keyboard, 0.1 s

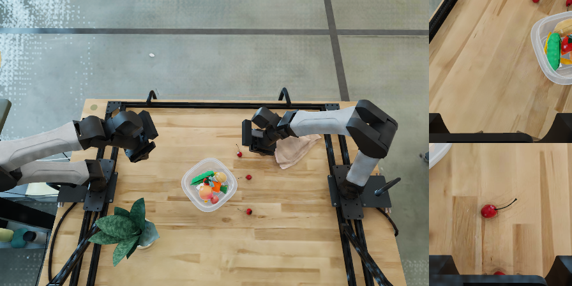R 182 1010 436, -37 93 4, 4 -2 100, 40. L -262 896 378, 45 86 22, 42 0 -91, 45. Camera 1035, -1 91 42, 100 1 0

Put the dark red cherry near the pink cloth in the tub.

R> d1 f1 s1 L> x1
